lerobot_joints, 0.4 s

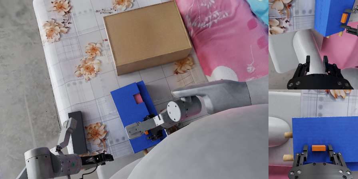R joints 43 40 -98 -108 22 43 19, 210 -28 91, -3 40 -92, 100 6 0, 46. L joints 20 62 24 -123 -124 48 41, 154 143 162, -12 -54 -83, 8 -84 53, 30. Camera 130 51 1026, 25 -8 -96, -31 -95 0
{"right_j1.pos": 43.3, "right_j2.pos": 40.4, "right_j3.pos": -97.7, "right_j4.pos": -107.9, "right_j5.pos": 22.2, "right_j6.pos": 43.1, "right_j7.pos": 19.3, "right_grip.pos": 66, "left_j1.pos": 19.8, "left_j2.pos": 61.5, "left_j3.pos": 23.7, "left_j4.pos": -122.7, "left_j5.pos": -123.9, "left_j6.pos": 48.3, "left_j7.pos": 40.9, "left_grip.pos": 44}

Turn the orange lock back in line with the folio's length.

{"right_j1.pos": 48.1, "right_j2.pos": 48.1, "right_j3.pos": -96.7, "right_j4.pos": -116.4, "right_j5.pos": 23.0, "right_j6.pos": 44.6, "right_j7.pos": 23.9, "right_grip.pos": 67, "left_j1.pos": 19.8, "left_j2.pos": 61.5, "left_j3.pos": 23.7, "left_j4.pos": -122.7, "left_j5.pos": -123.9, "left_j6.pos": 48.3, "left_j7.pos": 40.9, "left_grip.pos": 45}
